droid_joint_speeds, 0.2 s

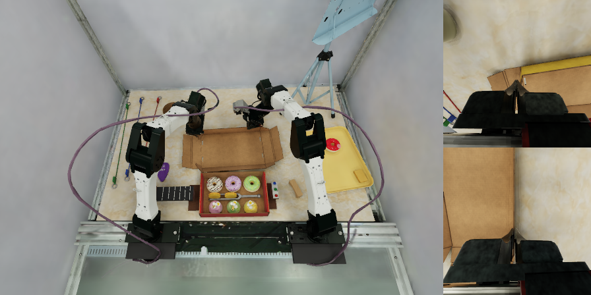R joints 17 139 122 -60 -37 -72, 470 -78 45, -3 64 -77, 100 5 1, 3. L joints -20 121 92 -40 -5 -12, 435 159 40, 36 -4 -93, -12 -99 0, 0. Camera -162 0 960, 50 4 -87, 1 -100 -4

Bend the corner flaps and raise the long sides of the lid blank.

[0.00, 0.00, 0.00, 0.00, 0.00, 0.00, 1.00, 0.00, -0.01, -0.02, 0.01, 0.00, 0.00, 1.00]
